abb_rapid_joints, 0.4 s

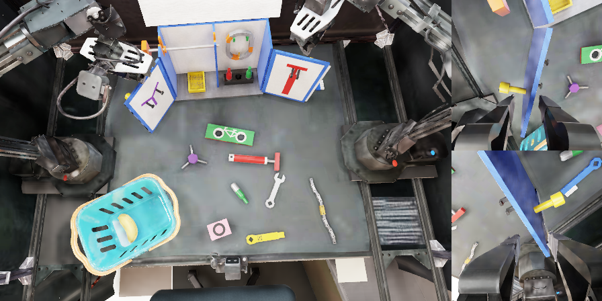R joints -40 -1 -8 0 102 3, 215 -209 275, -6 -6 -100, 72 -70 0, 27. L joints 34 -13 10 0 95 143, 158 226 256, -3 1 -100, -36 -93 0, 27. Camera -182 14 814, 25 -1 -97, -5 -100 -1
T_ROB_R: MoveAbsJ [-40.2,-0.6,-7.7,0.5,102.0,3.3], vmax, fine, tool0;
T_ROB_R: g_MoveTo 26.8;
T_ROB_L: MoveAbsJ [34.4,-13.2,9.6,-0.3,95.1,142.9], vmax, fine, tool0;
T_ROB_L: g_MoveTo 26.5;

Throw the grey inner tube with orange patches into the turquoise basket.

T_ROB_R: g_MoveTo 27.7;
T_ROB_L: MoveAbsJ [34.6,-13.2,6.2,-0.7,97.5,143.1], vmax, fine, tool0;
T_ROB_L: g_MoveTo 27.1;
